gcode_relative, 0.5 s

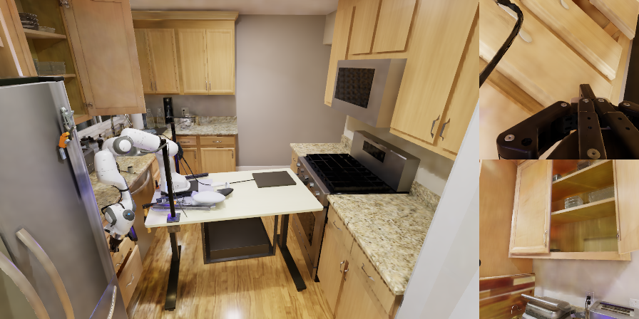R 341 371 -196, 50 -18 -85, -38 84 -40, 0. Camera -269 1626 893, -15 -91 -38, -99 17 0

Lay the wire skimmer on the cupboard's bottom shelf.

G91 G1 X-12.0 Y-13.6 Z118.1 A0.6 B6.1 C-1.0 S0.0
